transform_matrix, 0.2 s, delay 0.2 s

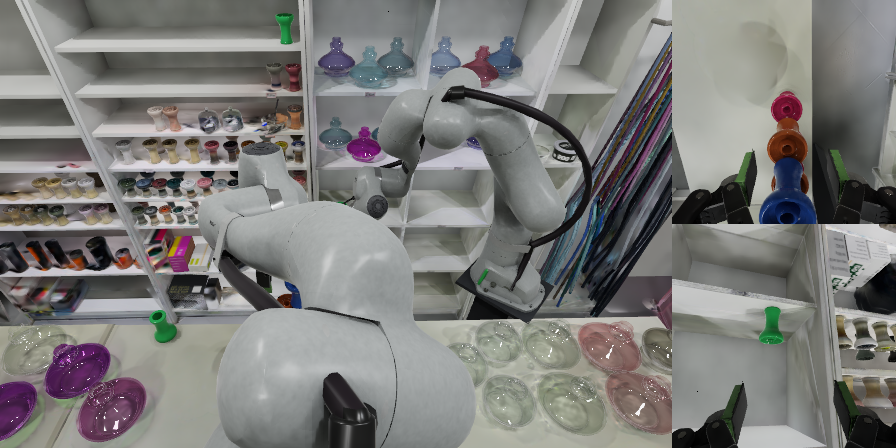R 556 -390 211, 65 -36 -67, 46 89 -3, 80. L 323 155 467, 6 6 -100, 70 -71 0, 68. Camera -206 473 1136, 53 -55 -65, -72 -69 0
right matrix: -0.609 0.460 0.646 0.556 0.290 0.887 -0.359 -0.390 -0.738 -0.031 -0.674 0.211; gripper: 0.080
left matrix: 0.712 0.700 0.063 0.323 0.697 -0.715 0.059 0.155 0.086 0.002 -0.996 0.467; gripper: 0.068

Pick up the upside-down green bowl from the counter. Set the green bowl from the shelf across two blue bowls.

right matrix: -0.564 0.554 0.613 0.607 0.376 0.832 -0.407 -0.428 -0.735 0.001 -0.678 0.160
left matrix: 0.675 0.731 0.101 0.380 0.722 -0.683 0.114 0.217 0.153 -0.004 -0.988 0.447
